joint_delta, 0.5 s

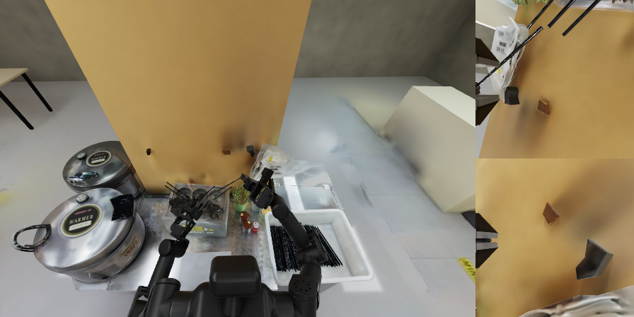R joints -49 -30 31 -110 -106 25 -56, 596 -53 484, 85 42 -31, 17 -77 -61, 5. L joints 0 28 -2 -121 143 9 19, 512 164 388, 84 -54 12, 7 33 94, 31. Camera -83 8 1317, 70 -2 -71, 0 -100 3

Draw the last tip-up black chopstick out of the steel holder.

R860483450268807282822495 L501510504527520546472501
